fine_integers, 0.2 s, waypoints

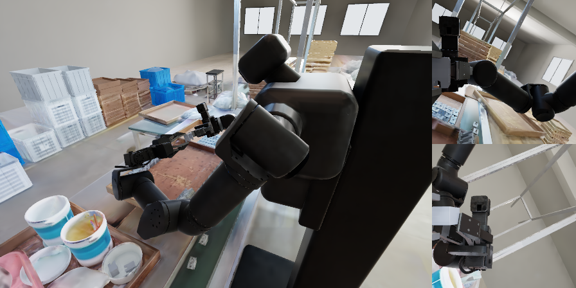R 370 -117 293, -1 98 20, 90 9 -42, 33. L 379 -45 300, -33 -94 -4, -43 18 -89, 30. Camera -45 562 698, 36 -79 -50, -91 -41 0
36993,-11750,29260,-12045,-7695,-9371,3320,37851,-4458,29987,1409,-19302,17149,2992

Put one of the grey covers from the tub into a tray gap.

36995,-10569,29550,-12038,-7713,-9367,3368,37851,-4458,29987,1410,-19318,17151,0
